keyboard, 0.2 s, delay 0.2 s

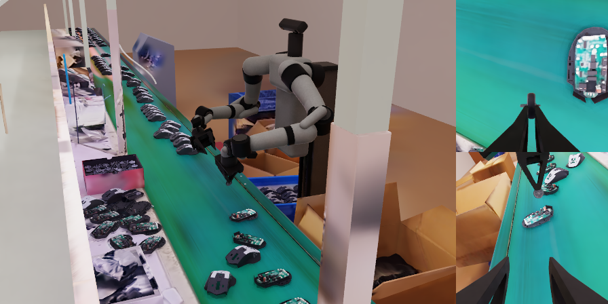R -73 667 1855, 42 28 -86, -88 35 -32, 37. L 4 702 1633, 0 92 40, 51 34 -79, 6. Camera 842, 0 34 94, 100 0 0

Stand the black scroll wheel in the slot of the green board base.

R> a1 r3 w5 L> d3 f5 s6 k2 x4
